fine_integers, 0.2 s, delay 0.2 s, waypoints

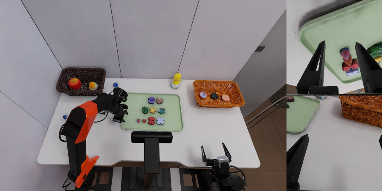R 127 -319 125, 100 7 -6, 8 -98 19, 94. L 307 129 50, 11 -30 -95, 94 -28 20, 41. Camera -111 29 900, 56 0 -83, 2 -100 2
12692,-31923,12470,22021,2877,20951,9360,30729,12928,5006,22821,16633,-1339,4060

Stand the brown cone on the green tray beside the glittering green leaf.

12692,-31923,12470,22021,2877,20951,9360,29621,18909,6006,24942,15387,2276,4160
